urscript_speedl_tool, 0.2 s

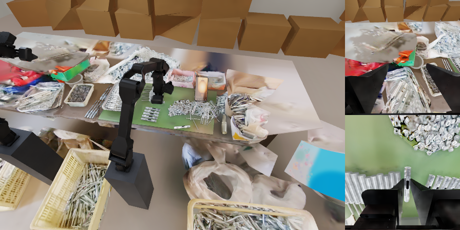R -79 701 699, -1 100 -6, -6 -6 -100, 10. L -752 459 788, 15 66 73, 98 1 -21, 85. Camera 723, 0 76 64, 100 0 0

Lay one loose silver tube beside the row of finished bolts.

speedl(in_tool([0.001, 0.000, 0.013, 0.00, 0.00, 0.00]), a=5) # right
rq_move(246) # right
speedl(in_tool([0.000, 0.000, 0.000, 0.00, 0.00, 0.00]), a=5) # left
rq_move(3) # left
